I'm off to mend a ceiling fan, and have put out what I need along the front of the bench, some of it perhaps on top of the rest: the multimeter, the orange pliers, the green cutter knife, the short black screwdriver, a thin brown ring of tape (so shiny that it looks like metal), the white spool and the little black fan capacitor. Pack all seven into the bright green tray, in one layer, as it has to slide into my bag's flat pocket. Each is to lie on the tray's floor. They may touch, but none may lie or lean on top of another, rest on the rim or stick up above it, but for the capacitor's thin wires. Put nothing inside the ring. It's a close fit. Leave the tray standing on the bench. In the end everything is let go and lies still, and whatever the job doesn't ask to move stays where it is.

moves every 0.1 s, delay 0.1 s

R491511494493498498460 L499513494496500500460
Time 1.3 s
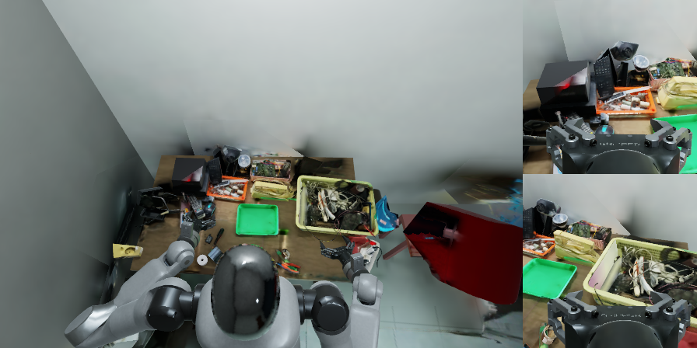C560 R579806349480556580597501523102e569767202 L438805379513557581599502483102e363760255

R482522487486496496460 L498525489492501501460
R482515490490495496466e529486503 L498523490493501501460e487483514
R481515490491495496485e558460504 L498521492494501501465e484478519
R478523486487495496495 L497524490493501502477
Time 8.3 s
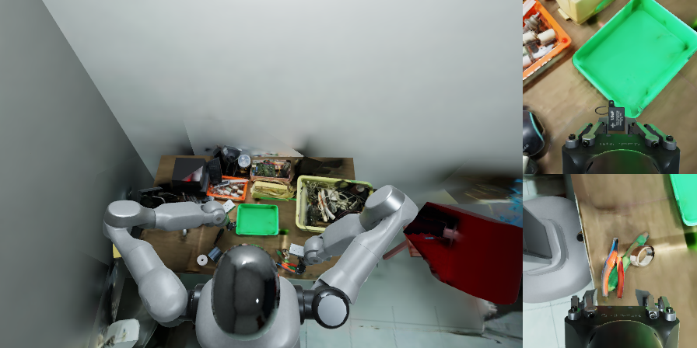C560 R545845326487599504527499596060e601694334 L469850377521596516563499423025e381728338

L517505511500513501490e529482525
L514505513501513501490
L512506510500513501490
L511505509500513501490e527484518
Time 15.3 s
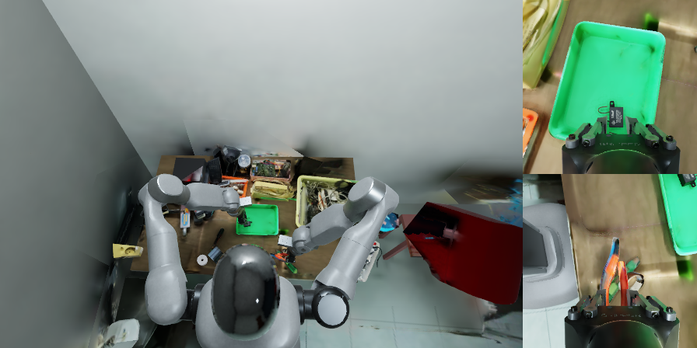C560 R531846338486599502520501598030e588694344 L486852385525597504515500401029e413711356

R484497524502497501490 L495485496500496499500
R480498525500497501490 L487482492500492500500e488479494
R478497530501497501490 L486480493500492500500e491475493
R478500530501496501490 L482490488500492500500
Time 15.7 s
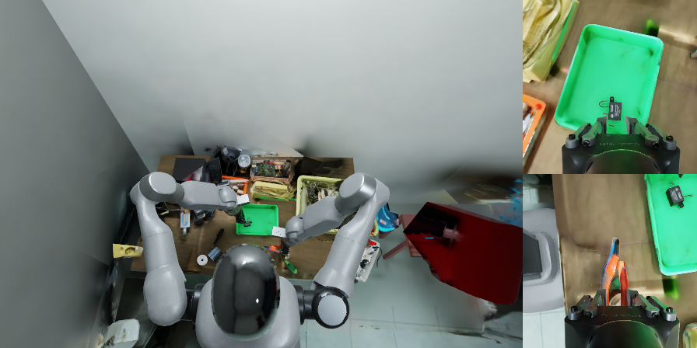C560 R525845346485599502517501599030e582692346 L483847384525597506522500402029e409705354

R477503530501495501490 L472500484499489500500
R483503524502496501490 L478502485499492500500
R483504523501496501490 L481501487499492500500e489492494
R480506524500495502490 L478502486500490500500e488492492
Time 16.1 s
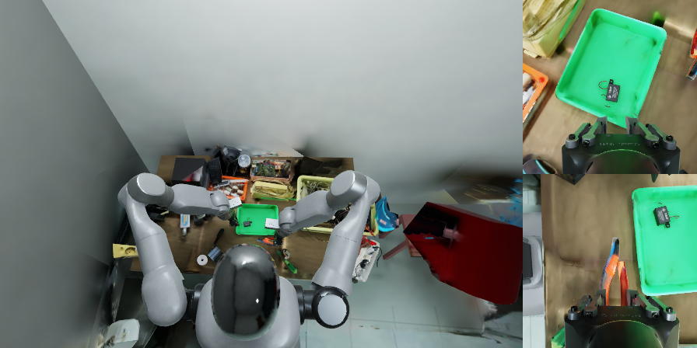C560 R518846355484599501511500599030e575694349 L475846379525597509534500406029e402702351

R477507529501495502490e491515507 L472505485500488500500
R481509526501495502490e495518506 L476505483499488500500
R482509522501495502490 L479504486499488500500
R483509521501495502490 L481503486499488500500
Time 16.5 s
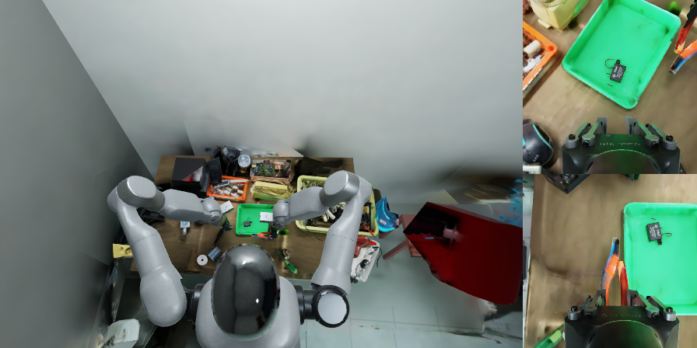C560 R510849365481598500502501600030e571699352 L464848374522597513551500414029e395702347

R484508519500494502490 L482503488500487500500
R487508518500495502490e501519503 L485503488500488499500e488501492
R488507517501495502490e506520502 L486503489499488499500e489501493
R489507515500496502490 L486502491499488500500
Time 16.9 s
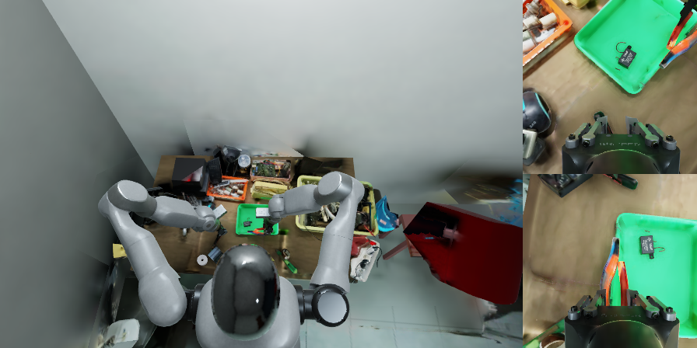C560 R506852371479598498494501600030e568703354 L457849370520597517564500423029e389703344

R489505514500495502490 L488502493500488500500
R489505514501495502490 L490502492500488500500
R491505512500495502490e504516501 L491502493500487500500
R493505510500495502490e507517500 L493501495500489499500
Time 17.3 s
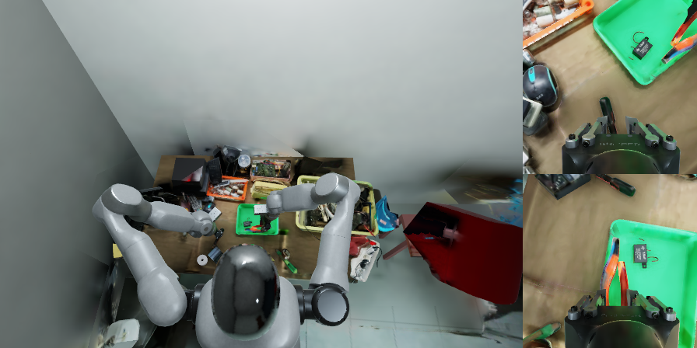C560 R502854375477597496486501599030e567707355 L452850368516597520577501436029e385704341

R495503508 L496501496500493499500
R496502507500498501490 L496500498500493500500
R496502506500496501490 L496500497500492500500
R496502507500496501490e503510500 L496500497500492499500e490508492
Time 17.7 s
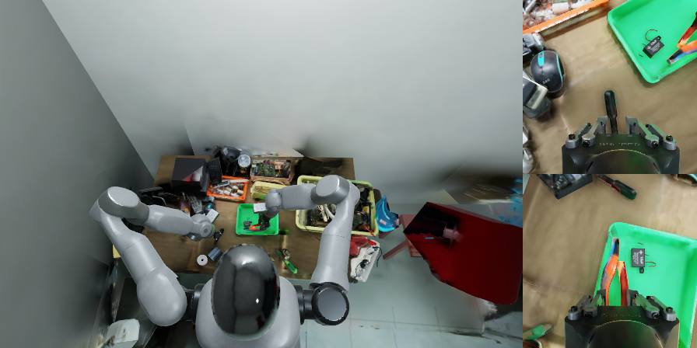C560 R500855377475597494481501598030e568712355 L449850367514597522584501445029e382706340

R497503506e505511500 L496501496499491499500e489509492
R495503507500500501490 L496501497499490499500
R497502507 L498500499500493500500
R497501504 L499499499500497500500
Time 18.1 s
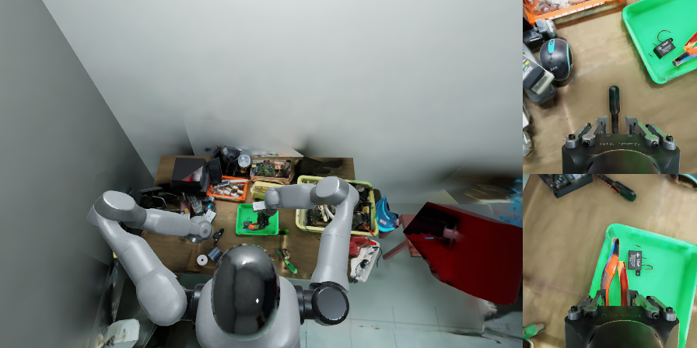C560 R499856379475597493478501598030e568714355 L447851365511597523590500456029e379709337

R498500502
R498500501
hold
hold
hold
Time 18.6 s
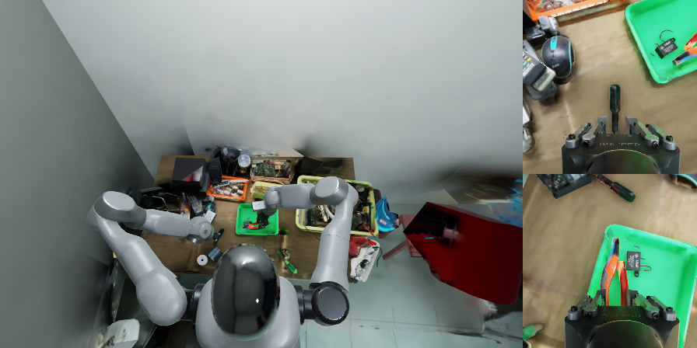C560 R499856379475596493478501598030e567715355 L447851365511597523590500457029e380710338

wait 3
R498505501500499500490 L502511505
R496510501 L503522509500499500500
R497514499 L502527511
R499516499 L501525510
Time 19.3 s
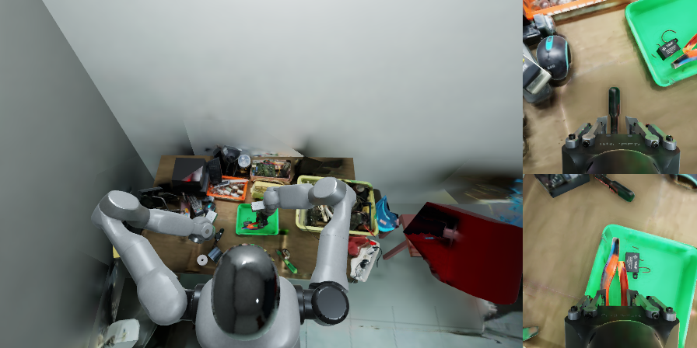C560 R497858380475596493477501597030e566717355 L449856367511597523591499458029e381712340

R501515500 L501521508e506519505
R501513500e502514499 L501518506e504517503
R501507500e504510499 L500514504
R500502499 L500510503
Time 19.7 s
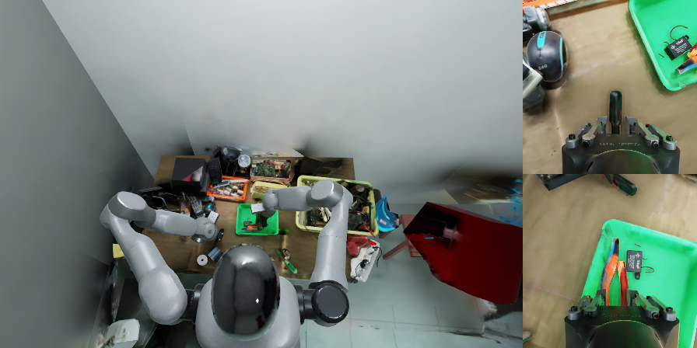C560 R497864380475596493477501597030e565722355 L449864369511597523591500458029e384719342

L500505503501500500471
L500502501501500500471
L500501500500500500481
L500501500500500500487
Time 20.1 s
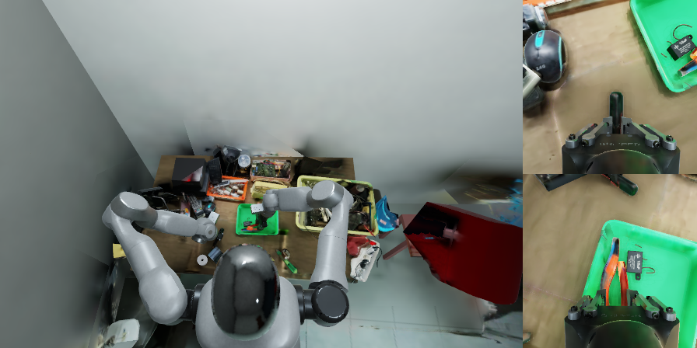C560 R497864380475596493477501597030e566722355 L449865370511597524591500459013e385720342

L500501500500500500487
L500501500500500500487
L500493500
L500486500
L500487500
L501489499
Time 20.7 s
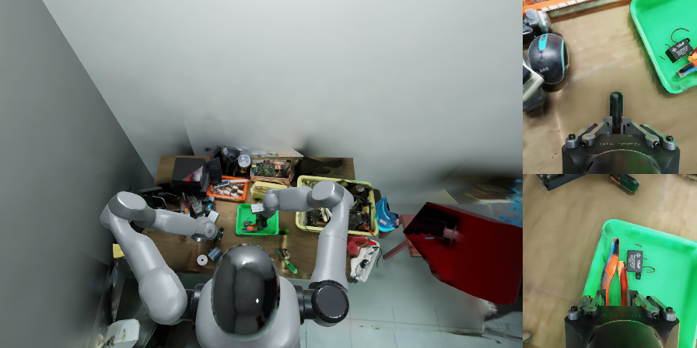C560 R497864380475596493477501597030e566722355 L449862370511596524591500459013e384718342

L500489499
L500488500
L500490500
L500492500
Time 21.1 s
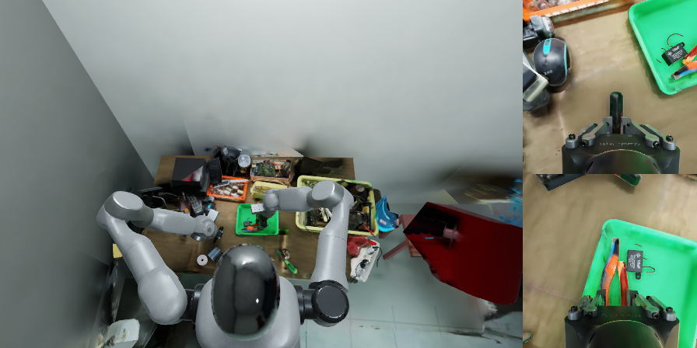C560 R497864380475596493477501597030e566722355 L450858370511597524591500459013e382716341

L500493500
L500493500e494500495
L500493500e494500495
L500494499
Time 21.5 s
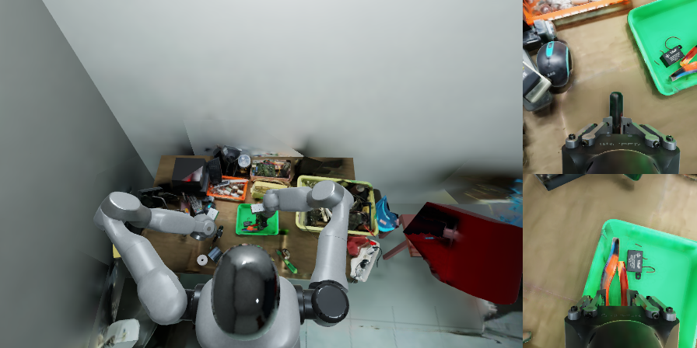C560 R497864380475596493477501597030e566722355 L450855370511597524591500459013e381714339

L500497499
hold
hold
hold
R500500500500500500514
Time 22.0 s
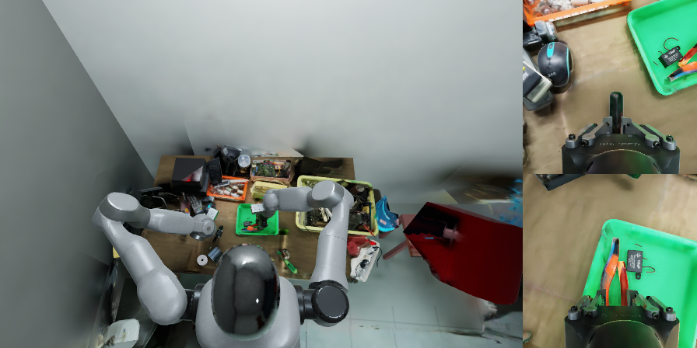C560 R497864380475596493477501597030e566722355 L450855370511597524591499459013e380714339

R500500500500500500510
R500500500500500500507
hold
hold
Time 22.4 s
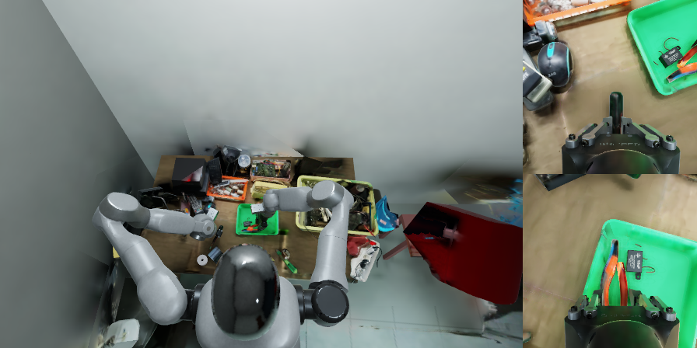C560 R497864380475596493477501597039e566722355 L450855370511597524591500459013e380714339

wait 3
R500491500
R500481500
R499470501
R499464500
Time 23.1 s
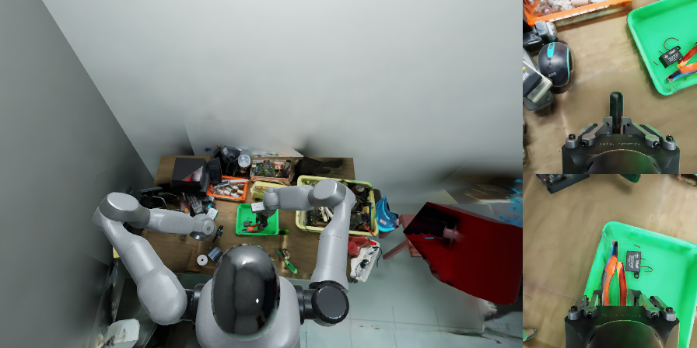C560 R498859380475597493477501597039e568719355 L450855370511597524591500459013e380714339

R499473500
R507478493499505499514e519488494
R516478484497511498514e527487491
R513480486497510499510
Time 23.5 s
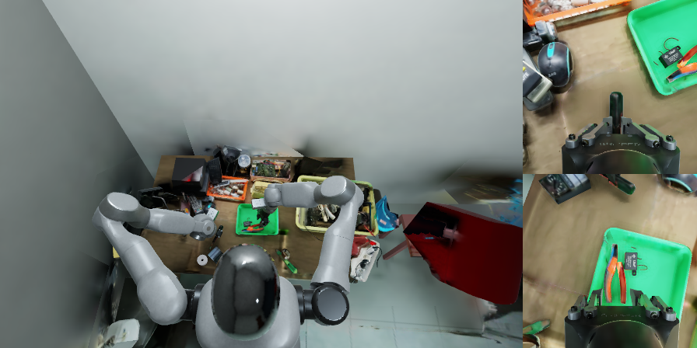C560 R500849379476597493483502598046e573712353 L450855370511597524591500459013e380714339

R516490484497508499500
R523498479496510499500
R525500479496510498500
R526502478496511498500e514489493 L510496510500499500490
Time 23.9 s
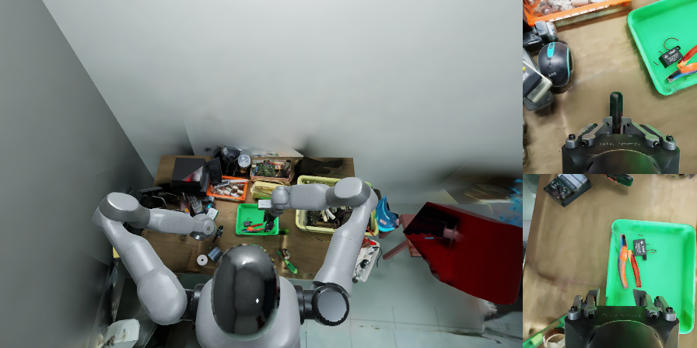C560 R509845371477597492499508600052e583708349 L450855370511597524591500459013e381714339

R527502477496513498500e514487492 L519492520500497500490
R523503483497509498500 L518492519
R520503483496510498500 L516493519501497501490
R522503482495513498500e511493493 L520493522500496501490
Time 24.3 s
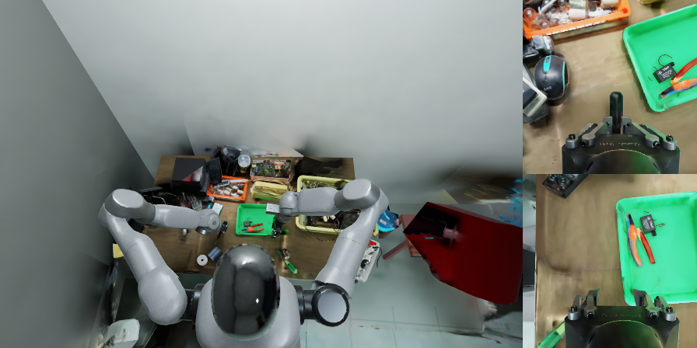C560 R517845364478597491515512598052e588705346 L455852376509597524593500463013e385714343

R517502486496509499500e502489497 L518494519
R516502488497509499500 L514498517500498500490e509508506
R518502485496513499500 L517500518499496500490e513511509
R523503481494516499500e512494492 L523500523501496499490
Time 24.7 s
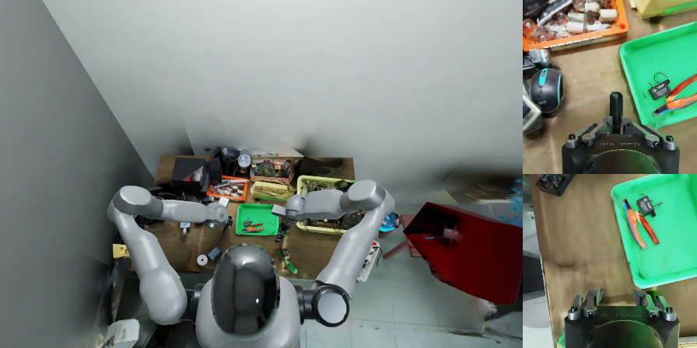C560 R523846360477597490529517594052e591703344 L462850382509597524594500466013e390715346

R521503482493516500500e507491494 L519503522501496500490
R520503486494515499500 L516506518500496500490
R518503487494516500500 L515506518501496500490
R515502487494516500500 L512507516501495500490
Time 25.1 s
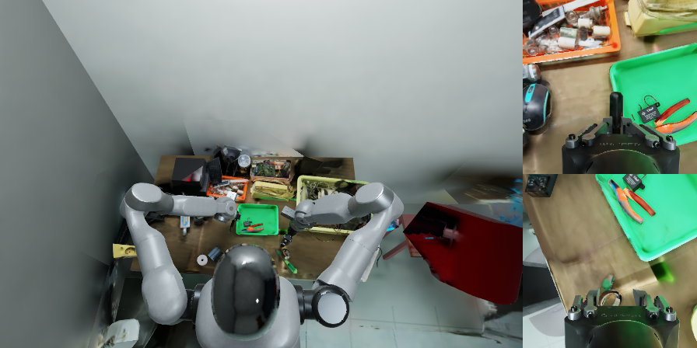C560 R531847353474596487549525583052e596701340 L470851389508597525596500471013e398719350

R515503488494516500500e507495494 L512507514500495500490
R512503488494516501500e504494496 L511506513500495500490
R514502491495515501500 L510506512500496500490
R512502492495515502500 L509506510500496500490e509512503
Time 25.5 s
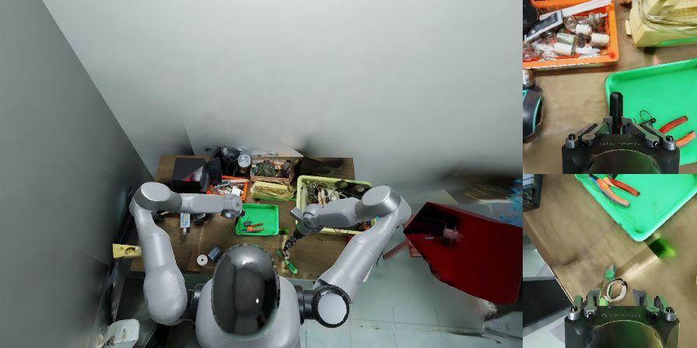C560 R536847349469594485566532567052e601701337 L475854394506597525597500477013e403722352

R510502493495515502500 L507505509501496500490e507512502
R506502495497510501500e502497498 L506503505
R505502495497509501500e499496500 L505502504500498500490
R505501495497509501500 L505503505500497500490
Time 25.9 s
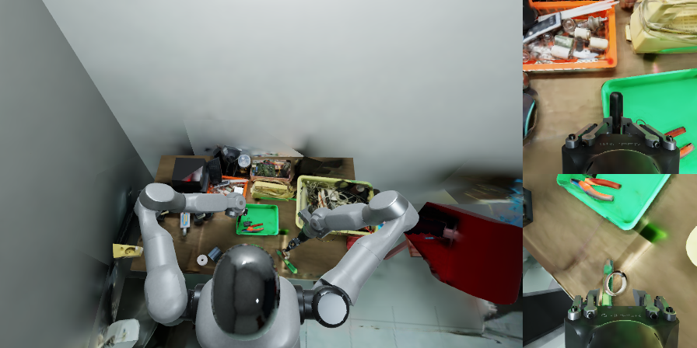C560 R538848346464592486577538551052e606701332 L477855397505597525598500482013e406725353

R506501495497510502500 L506503505500497500490
R506501495497511502500 L505503505
R506501495496512502500 L505503506500498500490
R505502495496510502500e506501495 L504503504
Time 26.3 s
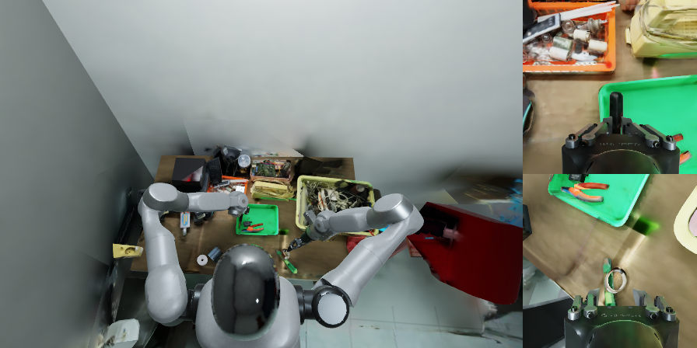C560 R540848345459591488582542539052e608701330 L479856399504597525599500485013e408727354

R503502496498505501500e501499499 L503502502e500507499
R503502499 Le498506498
hold
hold
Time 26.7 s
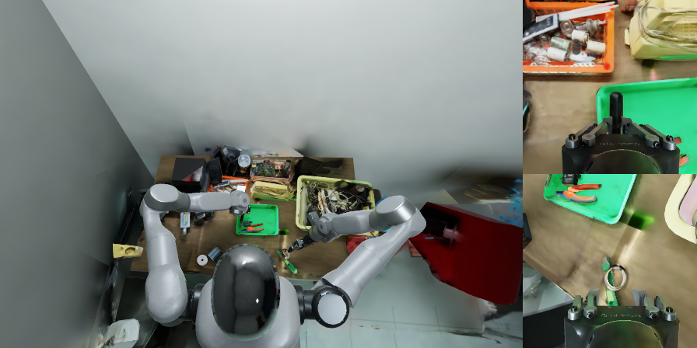C560 R541848344457590488583544533052e609702329 L480856399504597525599500486013e409728354

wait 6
R497506502495506498500 L499505500
R494511503490512495500 L497510500
R491515502488513495500 L498516499
R490515502488512497500 L499518500
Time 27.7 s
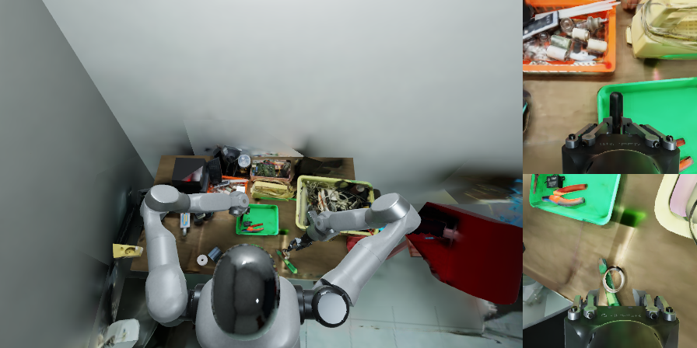C560 R540851345459590485588543518052e606704332 L479859399504597525599500486013e409730354

R492516500488511498500e478512520 L500515500
R493515499488511498500e478512519 L499512501
R495517496493506498500 L500506500
R496518495 L500503499
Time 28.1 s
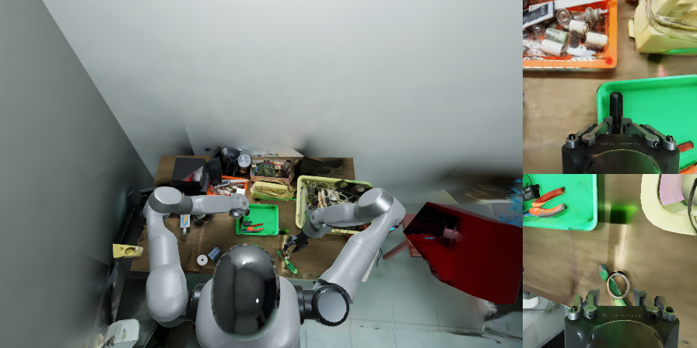C560 R536856345458588477591542497052e599709339 L479864399504597525599500486013e410733354

R494513494
R494509496
R496505498500500500476e492502505
R498502499500500501476e493500504
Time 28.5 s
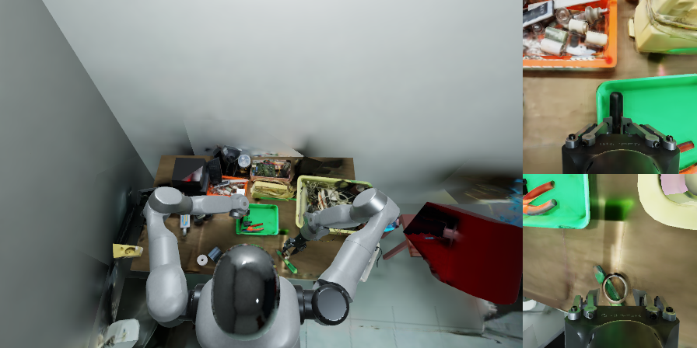C560 R535861344458588477591542496049e597712341 L479865399504597525599500486013e410733354

R500500499500499500483
R501501500500500500489
R500500500500500500489
R500500499500500500489
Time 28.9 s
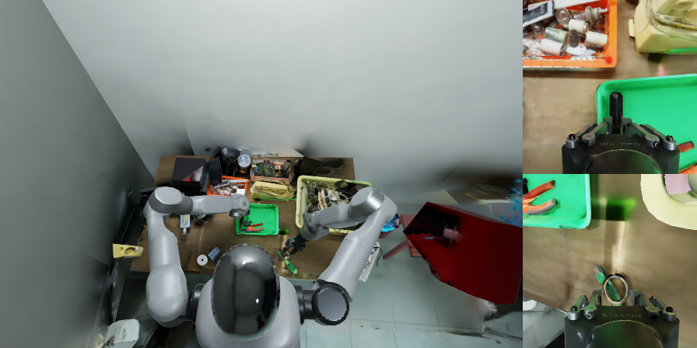C560 R534861344458588477591542496040e596712342 L479865399504597526599500486013e410733354

R500492499
R500485499
R500487500
R500489499
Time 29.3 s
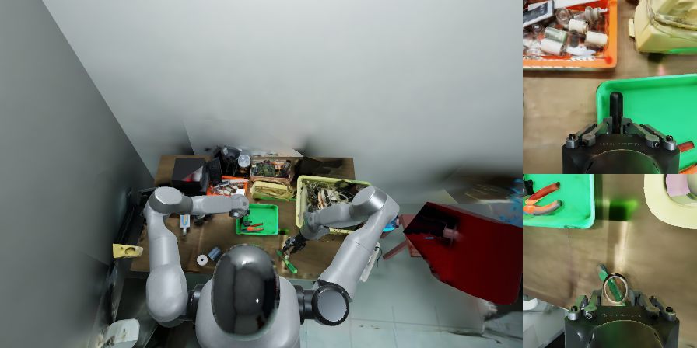C560 R534858344458588477591542496040e596709342 L479865399504597526599500486013e410733354

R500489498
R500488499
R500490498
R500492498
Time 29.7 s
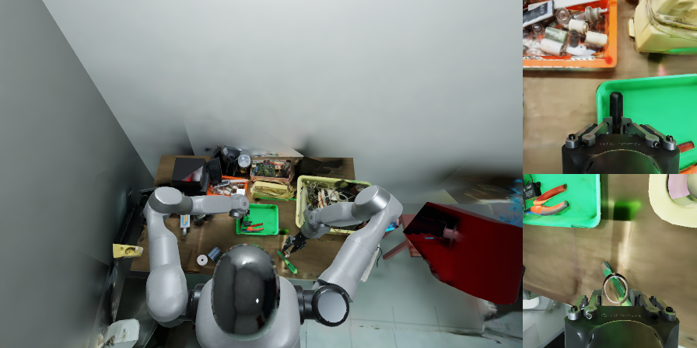C560 R534854344458588477591542496040e597706341 L479865399504597526599500486013e410733354

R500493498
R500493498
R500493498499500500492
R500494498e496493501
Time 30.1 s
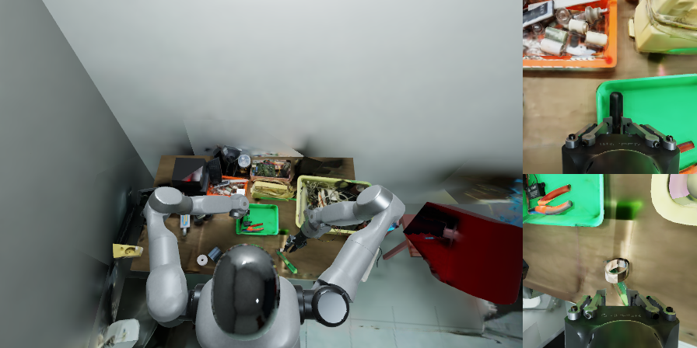C560 R534851344458588477591542496029e598704340 L479865399504597526599500486013e410733354

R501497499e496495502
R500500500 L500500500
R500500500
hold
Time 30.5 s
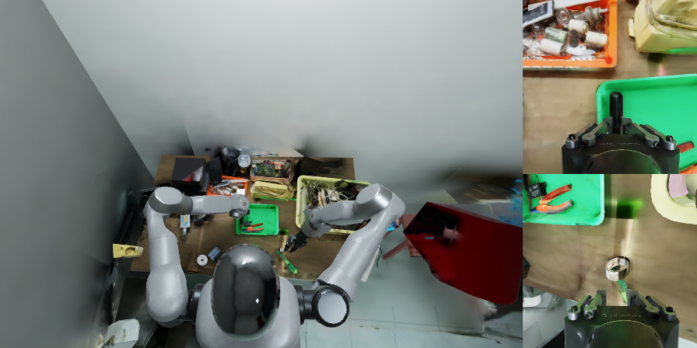C560 R535851344458588476591542496029e596702341 L479865399504597526599500486013e410733354

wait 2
R498501506498496493526 L500500500500500500514
R496501513496493486526 L500500500500500500506
R490502522497490484519
R491505524498490484505
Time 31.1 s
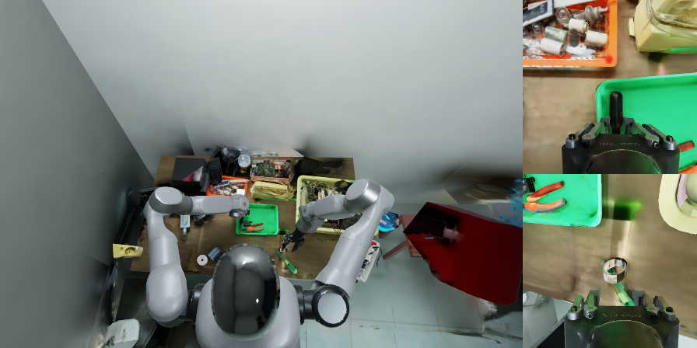C560 R534851346471591470595530499052e587702346 L479865399504597525599500486020e410733354

R492514513498492487500 L500490500
R494521503498493490500e498535506 L500480500
R496521494498497495500 L501469501
R492517494 L502464500
